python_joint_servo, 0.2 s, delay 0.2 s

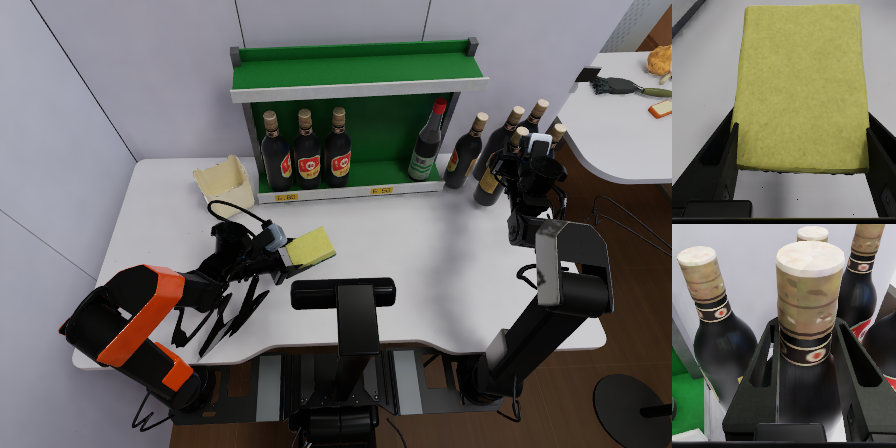R joints -11 103 -48 -50 -1 1, 469 -419 228, 98 -20 -8, -20 -98 0, 27. L joints -31 94 -25 -43 -31 14, 260 73 102, 39 -83 -39, -91 -42 -1, 63. Camera -131 23 838, 54 -3 -84, -2 -100 2
right.servo_j([-0.191, 1.804, -0.836, -0.867, -0.012, 0.017])
right.gripper.move(0.027)
left.servo_j([-0.536, 1.642, -0.429, -0.754, -0.541, 0.250])
left.gripper.move(0.063)

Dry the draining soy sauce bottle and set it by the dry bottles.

right.servo_j([-0.209, 1.928, -0.859, -1.035, -0.006, 0.014])
right.gripper.move(0.000)
left.servo_j([-0.536, 1.642, -0.429, -0.754, -0.541, 0.247])
left.gripper.move(0.023)
